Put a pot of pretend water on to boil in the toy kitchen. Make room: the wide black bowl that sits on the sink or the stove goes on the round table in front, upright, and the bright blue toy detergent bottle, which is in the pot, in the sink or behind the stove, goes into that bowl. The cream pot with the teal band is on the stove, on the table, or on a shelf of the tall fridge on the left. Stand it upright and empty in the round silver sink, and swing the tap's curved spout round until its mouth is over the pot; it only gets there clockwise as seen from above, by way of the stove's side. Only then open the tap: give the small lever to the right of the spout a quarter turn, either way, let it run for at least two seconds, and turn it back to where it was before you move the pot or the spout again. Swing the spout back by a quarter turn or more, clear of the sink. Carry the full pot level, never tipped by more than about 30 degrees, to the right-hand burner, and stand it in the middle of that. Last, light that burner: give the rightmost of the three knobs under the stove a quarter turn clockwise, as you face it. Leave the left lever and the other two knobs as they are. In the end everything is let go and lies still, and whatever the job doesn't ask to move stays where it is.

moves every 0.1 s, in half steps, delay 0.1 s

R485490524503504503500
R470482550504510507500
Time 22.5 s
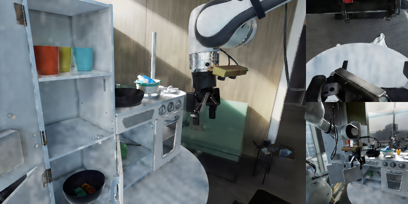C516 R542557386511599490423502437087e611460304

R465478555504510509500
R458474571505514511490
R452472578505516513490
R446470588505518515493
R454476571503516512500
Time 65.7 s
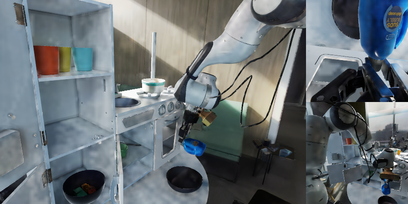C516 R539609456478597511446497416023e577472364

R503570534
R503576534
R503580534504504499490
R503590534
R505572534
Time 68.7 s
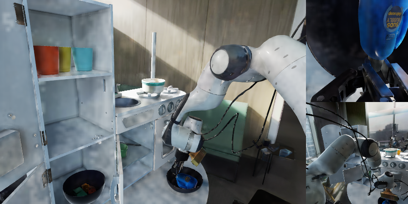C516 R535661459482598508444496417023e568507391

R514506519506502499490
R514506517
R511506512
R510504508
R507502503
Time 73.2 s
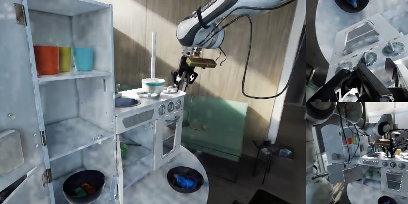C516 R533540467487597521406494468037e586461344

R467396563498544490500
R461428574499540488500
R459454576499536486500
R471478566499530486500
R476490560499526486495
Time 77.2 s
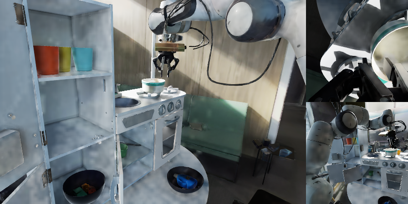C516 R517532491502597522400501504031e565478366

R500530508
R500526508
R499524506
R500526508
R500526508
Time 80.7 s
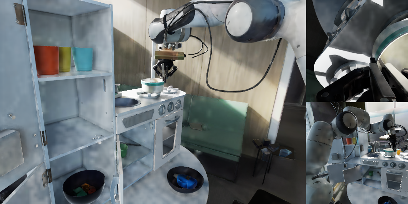C516 R516540493500597524400500503006e565478366

R504502501500502498494
R504502501
R504502501
R504502501
R504502501
R504478501
R504454501
R502430500
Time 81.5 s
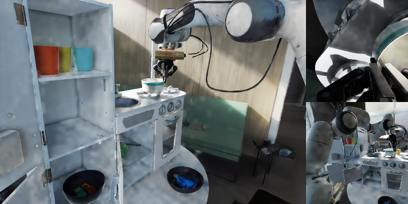C516 R517539493501597524400500504006e565478366

R496410501
R492426502
R491448504
R493474508
R493486508
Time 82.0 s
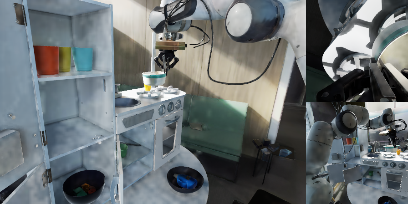C516 R518529492503597524400502504005e565478367

R493490508
R493488508
R493488506
R493492504
R492496502
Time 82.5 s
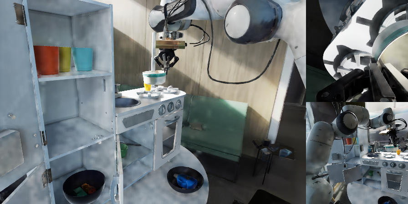C516 R518528493503597525400502505005e565478367

R494500499
R495502497
R495502497
R497500497
hold
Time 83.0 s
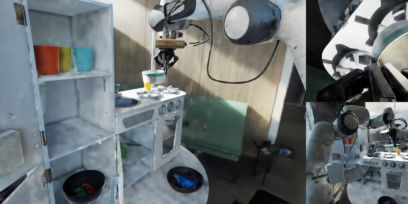C516 R517528493502597524400501504005e565479368

hold
hold
hold
hold
R481494486500486500494
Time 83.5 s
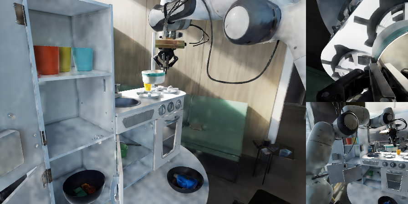C516 R517528493501597524400500504005e565479368

R459490472500476500494
R435486457500464500494
R421484446500456502494
R439486454502466502494
R440494452502464500494
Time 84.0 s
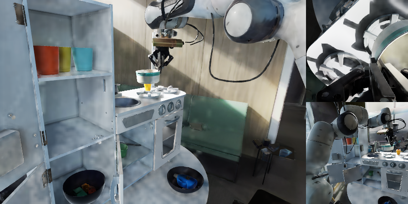C516 R506526488496597523401500484005e564478366

R439502448502460500494
R454506459502468500494
R447516456502464502494
R443524453502460502494
R435536449502454502494
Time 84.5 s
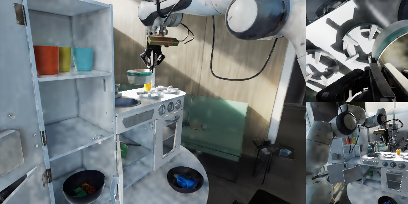C516 R497526482493597522407501465005e563477364

R430546444502452502494
R449538456502464502494
R454544457502464502494
R454550457502462502494
R463542461503468503494
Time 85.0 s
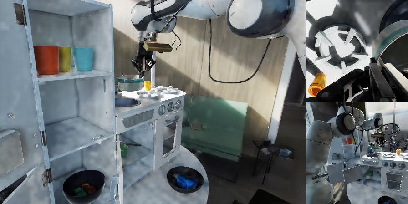C516 R485533475487597518419500441005e562477363

R463556463502470502494
R468562466502472502494
R473560471502476502494
R483562479504486501495
R491558488505492503495
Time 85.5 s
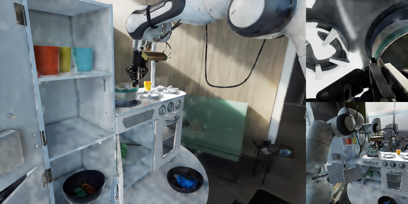C516 R478543469484598515431500427005e561477362

R498556492
R501544494
R501538494
R499530494
R497528495
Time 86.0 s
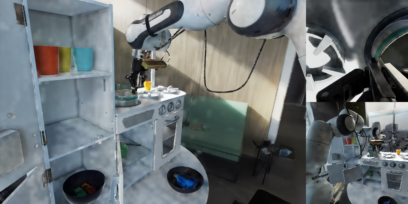C516 R478551469483597515433500426005e561477362

R497524495
R497526497
R497526497
R497524497
R498522498
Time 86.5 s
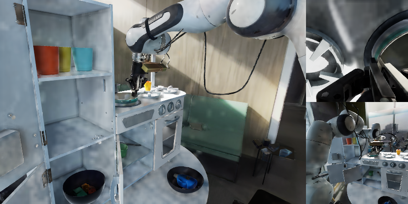C516 R478555468483597515433500426005e561477362

R498518498
R498514498
R498510498
R497510497
R497508497
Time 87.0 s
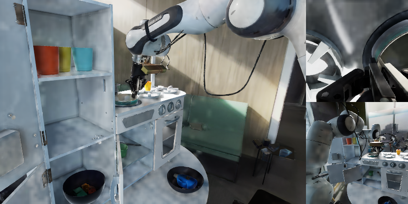C516 R478556469483597515433500426005e561477362

R499508496
R501504496
R503502497
R505500497
R505500497
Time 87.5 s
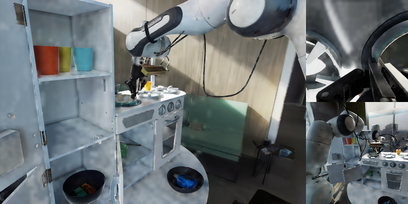C516 R477557469482597516433500426005e561477362

R505500497
R505500497
R504500499
hold
hold
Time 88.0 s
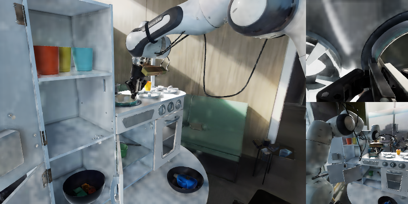C516 R477557468481597517433500426005e561477362

hold
R504500499500500498521
R504500499500500498521
R502500500500500498519
R500498500500500498510
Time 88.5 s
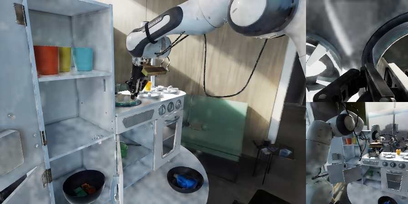C516 R478557468482597517433500426020e561477362

R498496498
R498496498
R498496500
R498496502
R499496504
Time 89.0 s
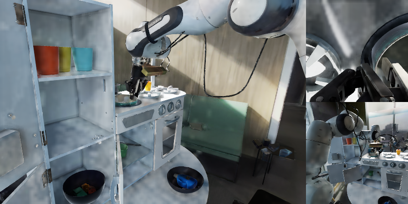C516 R478557468482597516433500426026e561477361

R499498504
R499498504
R499500504
R502472500
R505444497
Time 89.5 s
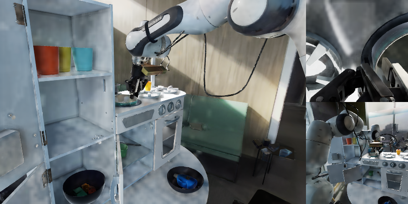C516 R478556468483597516433501425026e561476361

R500424498506488501500
R494414501512476499500
R485432505518464500500
R475452508522456497500
R470470511524452497504
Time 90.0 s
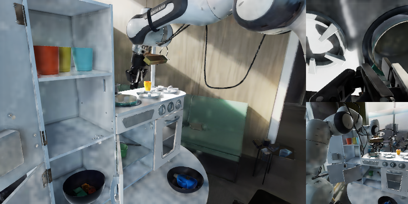C516 R477543469481596520442506419026e563474359

R463478516526450498500
R459480519527448500505
R462478521529448502500
R462478523529448502500
R464478524529448502500
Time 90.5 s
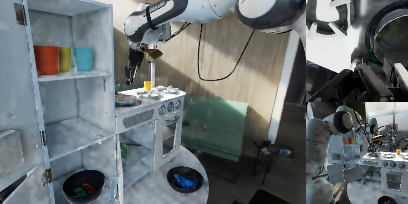C516 R471538471476593528469520407031e563474359

R466480522529448500500
R466480522529448500500
R466480522527450500500
R464480522527450502500
R462478525527450502505
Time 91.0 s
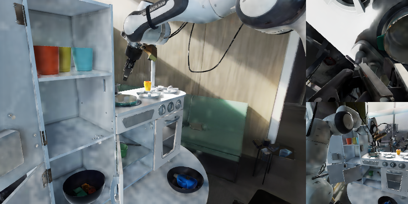C516 R466533473469589534500536407031e564474359

R460478525527448502505
R459478526528448504505
R455476528526448505500
R453476529526448507500
R454476531526450507500
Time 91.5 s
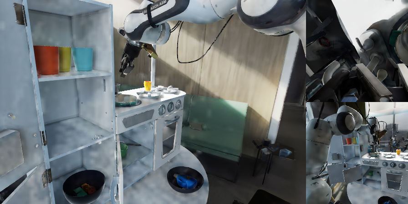C516 R461528476460584537530550419039e565475361

R452476531526450507500
R452476531526450507500
R452474531524450507500
R452474531524450507500
R452472533524448507506
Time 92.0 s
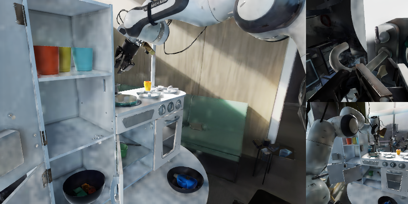C516 R455524479450579535554560441039e565477365

R454474531524448507506
R455474528524448507505
R455472528522448507500
R455472528522448507500
R455470528522448507500
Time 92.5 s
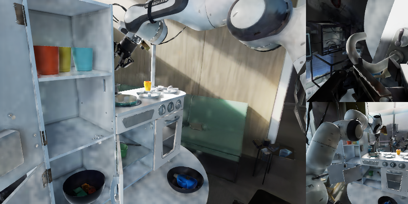C516 R449519482441575531569566471045e564483371

R465478526514464509500
R474486522506478509500
R483492518500490510500
R487494513498494511500
R490496508498496509500
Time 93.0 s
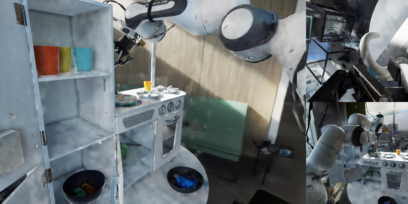C516 R445516484437573526573567489045e562489377

R491496506498496509500
R495498505497498507500
R497500505497498505500
hold
hold
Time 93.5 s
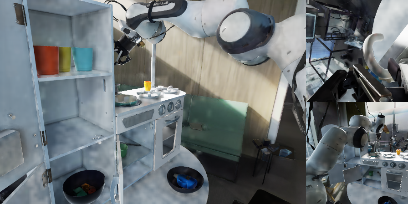C516 R444516485434571524571570490045e561491378

hold
hold
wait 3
R484516503
R469532509504498499500
R458542513
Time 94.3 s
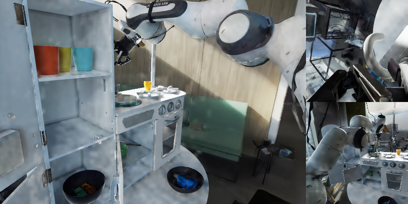C516 R443517485433571523571570490045e561492379

R453548519
R465542520
R480536521505502497500
R500524520502508498500
R516514519496514501500
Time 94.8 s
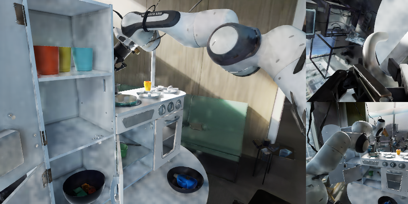C516 R437525486432571521570570490045e557499381

R530506514486526503500
R539504512477536507500
R550506503469542509500
R556504494465544510500
R560504483463546508500
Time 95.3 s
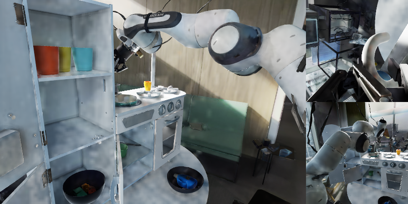C516 R440525488431569522564572473045e559498381

R562506474463548508500
R558506467462548506495
R557508461461548507495
R554512455461548507500
R551514452461548507500
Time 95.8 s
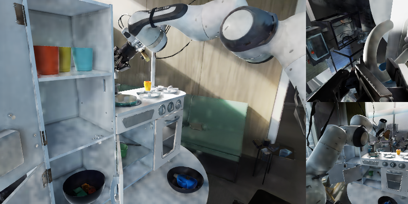C516 R446524485431569522548567443040e564489377

R545514453461548507500
R543514454461548507500
R537512455462548506500
R534510458462548506500
R526508461463548508500
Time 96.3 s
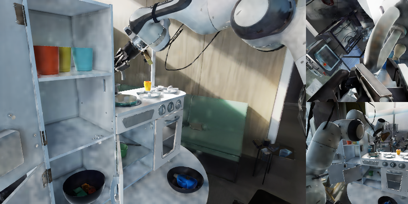C516 R449524479431569522526551418040e567481372

R522506462465548508500
R521506473475536506500
R519506475476534503500
R518506478477534505500
R517506482479534505500
